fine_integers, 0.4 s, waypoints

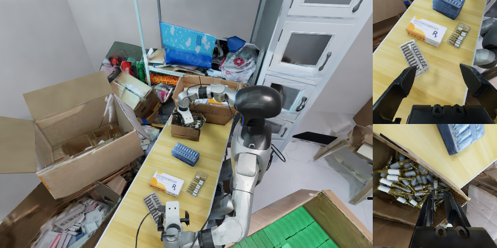R 347 -188 115, 7 10 -99, 73 67 12, 16. L 214 285 115, 24 -68 -69, -94 -35 2, 82. Camera 92 515 920, 21 -65 -74, -95 -31 0
34664,-18844,11494,12458,28501,1931,1620,21403,28530,11461,20868,-14296,8717,8177

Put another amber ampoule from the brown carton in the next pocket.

34538,-19158,8629,12408,28505,1654,1718,21392,28525,11439,20882,-14283,8726,8220
